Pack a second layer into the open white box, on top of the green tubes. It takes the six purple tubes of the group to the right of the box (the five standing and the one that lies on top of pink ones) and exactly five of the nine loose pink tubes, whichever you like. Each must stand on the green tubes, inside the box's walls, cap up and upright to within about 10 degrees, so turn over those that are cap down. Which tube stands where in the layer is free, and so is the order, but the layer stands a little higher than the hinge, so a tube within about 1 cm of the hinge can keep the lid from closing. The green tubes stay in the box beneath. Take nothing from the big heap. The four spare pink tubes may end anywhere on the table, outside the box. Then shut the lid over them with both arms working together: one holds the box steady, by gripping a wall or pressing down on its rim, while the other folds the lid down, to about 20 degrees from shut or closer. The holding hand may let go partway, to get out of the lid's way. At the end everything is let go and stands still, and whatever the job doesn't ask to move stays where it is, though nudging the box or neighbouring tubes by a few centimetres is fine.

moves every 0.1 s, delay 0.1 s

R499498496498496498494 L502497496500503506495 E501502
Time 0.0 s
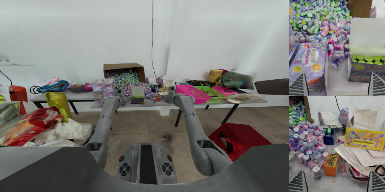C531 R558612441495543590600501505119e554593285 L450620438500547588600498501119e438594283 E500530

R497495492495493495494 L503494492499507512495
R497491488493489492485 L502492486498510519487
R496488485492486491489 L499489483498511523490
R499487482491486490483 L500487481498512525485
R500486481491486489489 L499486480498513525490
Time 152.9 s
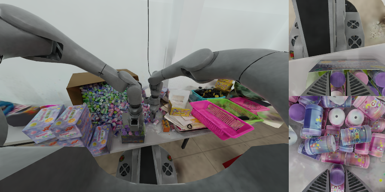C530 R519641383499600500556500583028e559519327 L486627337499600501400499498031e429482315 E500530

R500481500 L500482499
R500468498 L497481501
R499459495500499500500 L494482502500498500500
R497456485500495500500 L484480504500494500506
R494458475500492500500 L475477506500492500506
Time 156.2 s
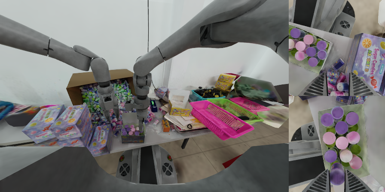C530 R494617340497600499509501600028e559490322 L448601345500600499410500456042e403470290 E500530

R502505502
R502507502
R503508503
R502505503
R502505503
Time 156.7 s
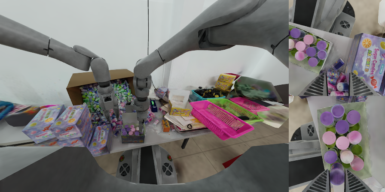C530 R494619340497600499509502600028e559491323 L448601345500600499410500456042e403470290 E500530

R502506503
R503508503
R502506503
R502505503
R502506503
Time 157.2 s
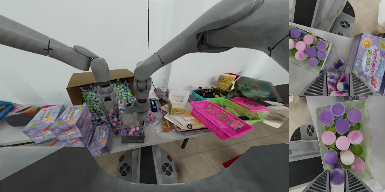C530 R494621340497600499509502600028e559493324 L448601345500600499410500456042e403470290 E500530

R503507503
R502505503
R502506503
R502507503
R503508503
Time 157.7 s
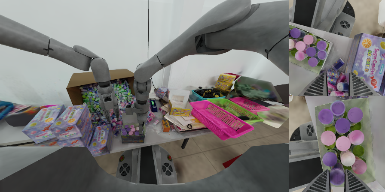C530 R494624340497600499509502600028e559494324 L448601345500600499410500456042e403470290 E500530

R502505503
R502505503
R502506503
R502505503
R502504503
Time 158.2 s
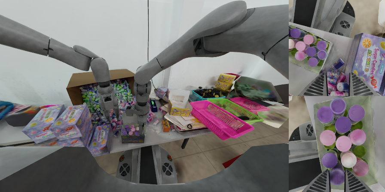C530 R494626340497600499509502600028e559496324 L448601345500600499410500456042e403470290 E500530

R502504504e502507502
R503504503e502507502
R503504502
R503504502
R503504502
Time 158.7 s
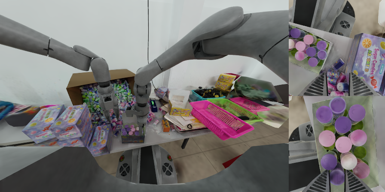C530 R494628340497600499509501600028e559498325 L448601345500600499410500456042e403470290 E500530

R503504502
R503504502
R500500500500500500500
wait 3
R503499501
R506499502
R505499502
R504499502 Le504495499
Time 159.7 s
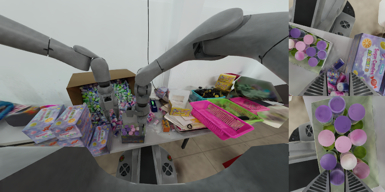C530 R494628340496600499509502600028e559499325 L448601345500600499410500456042e403470290 E500530

R503500502500500499514 Le504495499
R503500502500500499505
R503500502
R504500501
R504500502
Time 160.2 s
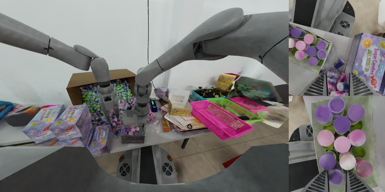C530 R494628340496600498510502600033e560499325 L448601345500600499410500456042e404469290 E500530

R503500502
hold
R500497500
R500495500
R500488500
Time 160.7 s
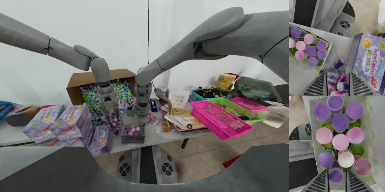C530 R495628341497600499509501600033e560498325 L448601345500600499410500456042e404469290 E500530

R499482499
R498479500501498501500 Le506494499
R498479500501496501500 Le506493499
R500476503503489502490 L499498501
R500473505505483502490
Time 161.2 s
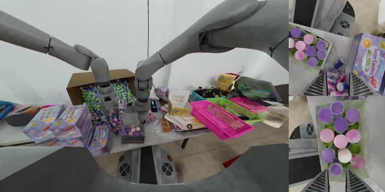C530 R496619341497600500504500600030e562492323 L448601345500600499410500456042e406468290 E500530

R498472505506477503481 L511509492502507498480
R498473506506473503487e525484491 L523517485503513495480
R499474505506472504487e529485490 L536526476504519492474
R499475503506472504500 L542532471504522491486
R500475503506471504500 L540534470503520492490
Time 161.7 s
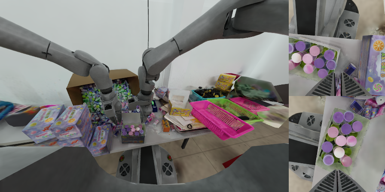C530 R497607345491599509461488591000e572483319 L459608340508600505403509476005e404470291 E500530

R499474504507471504500 L533533473502517494500
R498476507507472504500 L521528482501511496500e497520514
R496479510506472503500e528500490 L511524488500506498500e497519512
R492487517506471503500e523511497 L504517493
R489494523506471504500 L502512495
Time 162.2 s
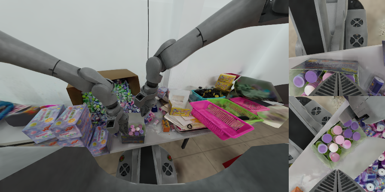C530 R496596352481597515422475558000e585478313 L470621332516598507401516498000e402478296 E500530

R488500526505472503500 L501506498
R487502528505472503500 L501503498
R488504526505474503500
R489505522504476502500
R491504514502483501500
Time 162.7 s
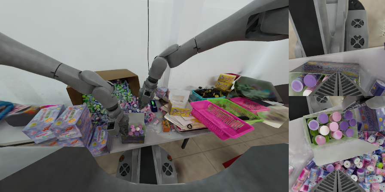C530 R491595367469594515406467511000e588487316 L471623331517598506401517498000e402480297 E500530

R492503508501488502500e496518509
R495502503500494501500e500512505
R498502498
R498501497
R497500497
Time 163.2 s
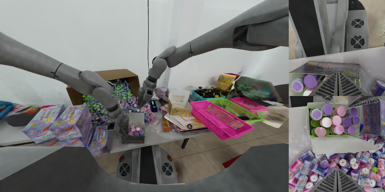C530 R489596371467593513406467498000e587492319 L471623331517598506401517498000e403479297 E500530

R497500497
R498500497
R499500497
R499500498
hold
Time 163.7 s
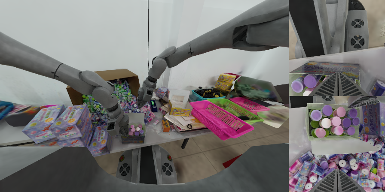C530 R489596371466593512406466497000e586492319 L471623331517598506401517498000e403479297 E500530

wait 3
R501500489499501496514
R503500479497502492508
R503500473497502488514
R504502469497503486507
R504510473497503486515
R504518480498502486512
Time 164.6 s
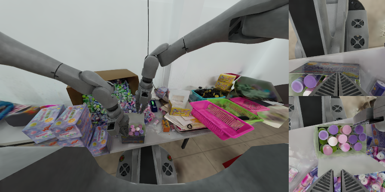C530 R491598357483598506402483503016e579488320 L471623331517598506401517498000e403479297 E500530

R502528490498502489514
R500533496498502492509e477521512
R501524499499501495505e487518508
R500521501
R500520504501501498500
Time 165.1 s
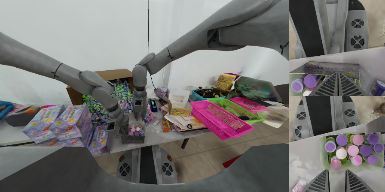C530 R491609352498600503400497506032e568492323 L471623331517598506401517498000e403479297 E500530

R501520504
R502514504500500498500
R502512505
R502512504
R502511503
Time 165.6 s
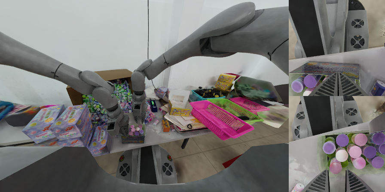C530 R491616352499600502400499507032e565497325 L471623331517598506401517498000e403479297 E500530

R502509504
R502508504
R502506504
R502506505
R502507505
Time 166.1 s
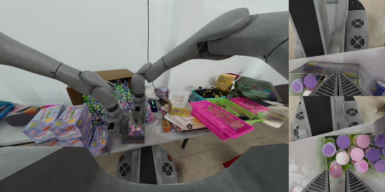C530 R491619352500600502400500506032e564499325 L471623331517598506401517498000e403479297 E500530

R502506505
R502504505
R502502505
R502501505
R502501505
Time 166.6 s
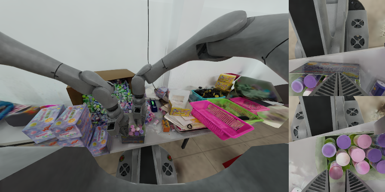C530 R491621352500600502400500506032e564500325 L471623331517598506401517498000e403479297 E500530

R501501504
R501500503
hold
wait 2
R500502501501501500507
R501503501501501500507
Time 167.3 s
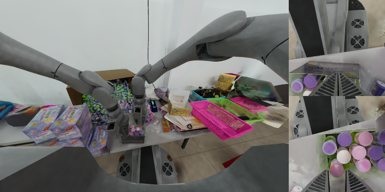C530 R491621354500600503400500507033e564500325 L471623331517598506401517498000e403479297 E500530

R501504500
R501505501
R501507500
R500507499
R500505499
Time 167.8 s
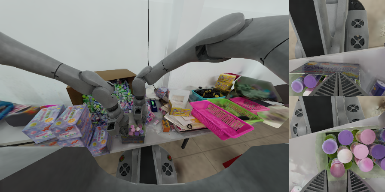C530 R492624354500600504400500507038e564500326 L471623331517598506401517498000e403479297 E500530

R500505500
R500506500
R499505499
R499505499
R500506500
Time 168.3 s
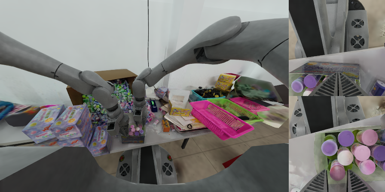C530 R492626354500600504400500507038e564502326 L471623331517598506401517498000e403479297 E500530

R501505500
R501504499
R500500500
R500500500
hold
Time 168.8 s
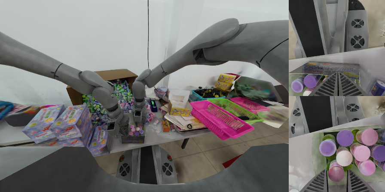C530 R491627354500600504400499507038e563503326 L471623331517598506401517498000e403479297 E500530

hold
hold
R501500497500500500496
R501501497
R501501498500500500488
R501500500500500501491
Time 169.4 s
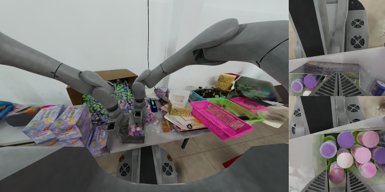C530 R492628353500600504400500507031e563503326 L471623331517598506401517498000e403479297 E500530

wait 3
R500500500500500500507
R501499500
R501498500
R501498498
R501499496
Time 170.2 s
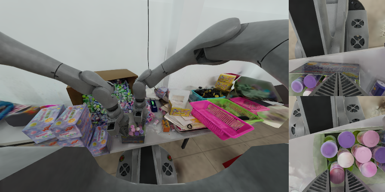C530 R492627353499600503400499507028e564502326 L471623331517598506401517498000e403479297 E500530

R501500496
R501500498
R501500499
R500501500
hold
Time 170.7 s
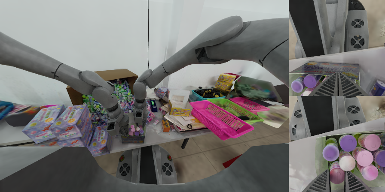C530 R493627352499600503400499507028e565502326 L471623331517598506401517498000e403479297 E500530

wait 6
R500500499500500500514
R500500499500500500505
hold
hold
hold
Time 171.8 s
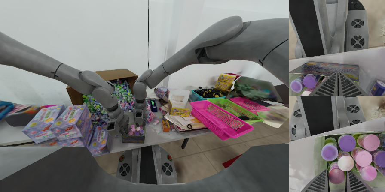C530 R493628352499600504400499507033e565501326 L471623331517598506401517498000e403479297 E500530

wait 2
R500497500
R500495500
R500487500
R499481500
R497476500
R497474500
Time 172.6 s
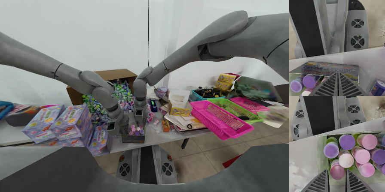C530 R493623352500600504400500507033e566499325 L471623331517598506401517498000e403479297 E500530

R497464501500499501486
R496456502501499502486
R495452507502499507484
R495451511503498510491e531483489
R494461520504497514489
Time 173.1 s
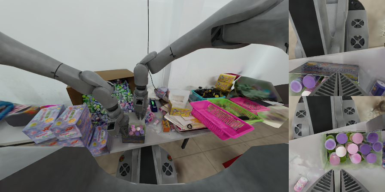C530 R492605354494600505400494506008e571490322 L471623331517598506401517498000e403479297 E500530

R495473528506497516500
R497487525504498513500
R499496518502499509500
R498501513501499506500
R499501511501499505500
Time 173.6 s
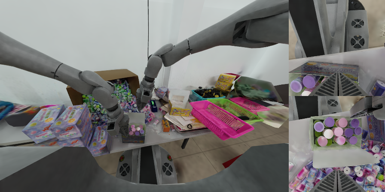C530 R490595364474596511403474501000e585491319 L471623331517598506401517498000e403479297 E500530

R499501509501499504500
R500501506
R499501506501499502500
R499501507501499503500
R499501506501499503500
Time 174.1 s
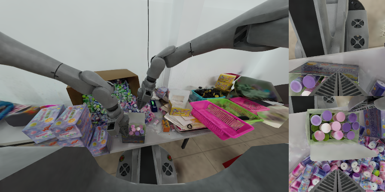C530 R489596368469594512405469500000e587493319 L471623331517598506401517498000e403479297 E500530

R500501506
R500501504e504508501
R500501502e503507501
hold
hold
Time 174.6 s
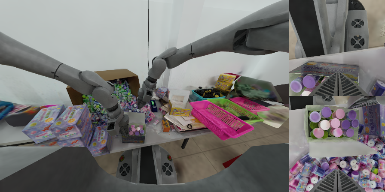C530 R489596370467594512406467499000e588496319 L471623331517598506401517498000e403479297 E500530

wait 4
R500502500500500501500 L501500502499501499500
R500505500 L502500503499503499500
R500504499 L502500502
R500505499
R501506500
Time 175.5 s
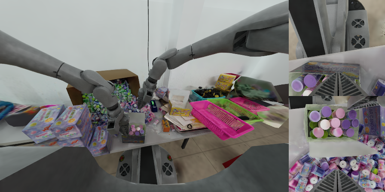C530 R489597370466593512406466498000e589497319 L471623332518598505402518500000e403479298 E500530

R501508500
R501508500
R501508499 L500501500
R501508499
R501508500500501501500 L500502500
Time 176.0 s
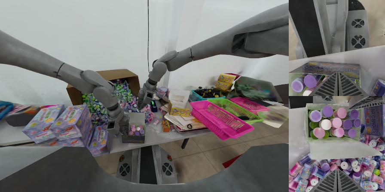C530 R489600370466593512406466498000e589498320 L471623332518598505402518500000e403480298 E500530

R501508500
R502507500
R501507500 L500501501
R501508500 L500502501
R501508500 L500502501
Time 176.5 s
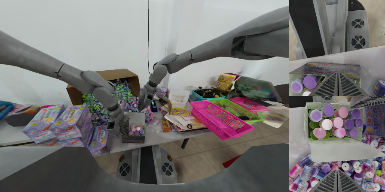C530 R489603370465593513406465499000e590499320 L471624332518598505402518500000e403480298 E500530

R501508500
R501508500 L500502501
R501507500
R501506500500501500500 L500502501
R501506500 L500502501
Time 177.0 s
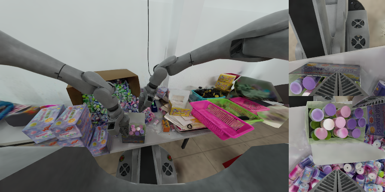C530 R490605370465593513406465499000e590501320 L471625332518598505402518500000e404480299 E500530

R501505499 L500502501
R500500500 L500500500
R500500500
L500499500
L499498500
hold
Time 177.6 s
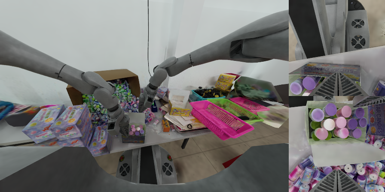C530 R490606370465593513406465499000e590501320 L471625332518598505402518501000e404480299 E500530

L499501500
L499502499
L500502499
hold
hold
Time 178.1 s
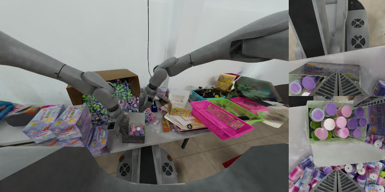C530 R490606370466593513406465500000e590501320 L471625332518598505402518500000e403480299 E500530

hold
R500501494
R500503489
R500502483500501499500
R500501480
R500501477
R501502477
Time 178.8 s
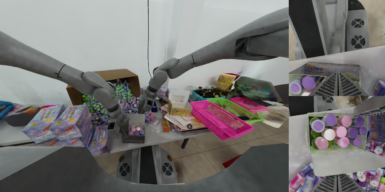C530 R490608362466593513406466500000e592499319 L471625332518598505402518500000e403480299 E500530

R501504477
R500506478
R499509480e507507498
R499511482e506509499
R500515483
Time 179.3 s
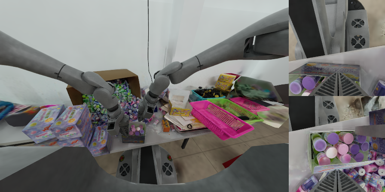C530 R490611351467593513406466501000e595499317 L471625332518598505402518500000e403480299 E500530

R500516485
R500514489 L497495498
R499511492 L495490497
R499508495 L488480495500500500514
R499506497 L485476494500500500510
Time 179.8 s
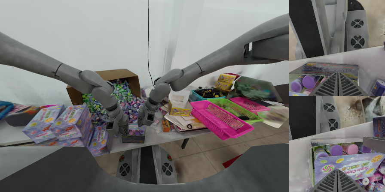C530 R490617346467593513406466501000e596502318 L469622331517598505402517501001e402479296 E500530

R499504499 L489480497500500500508
R500503499 L491484498500500500524e484502481
R500502499 L490486497500500500524e482506481
L492486497500499499515
L493489497
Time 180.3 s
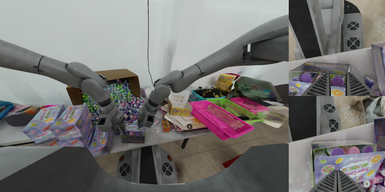C530 R490618345467593513406466501000e595502318 L464614329517598505401517501031e395479287 E500530

L495490497
L496493498
L497494498500500500512e490509491
L496495498500500500512e489511491
L498496495499500499508
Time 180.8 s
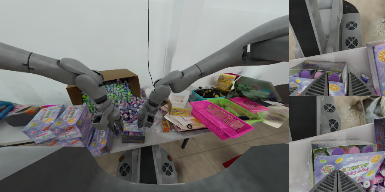C530 R490618345467593513406466500000e595503318 L461610329517598505401517501040e391480282 E500530

L497496496
L497495498
L498497499
hold
hold
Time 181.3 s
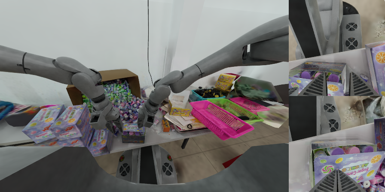C530 R490618345467593513406466500000e595503318 L460609328518598505402518501044e389481280 E500530

hold
R500502500
R500503499
R501505499
R500505498
R500505498
R500505498
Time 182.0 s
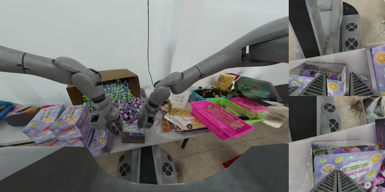C530 R490620345466593513406466501000e595503318 L460609327518598505402518501044e389481280 E500530

R501506498
R500500500
R500500500
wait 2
R501492500500500500514
R502484499500500500506
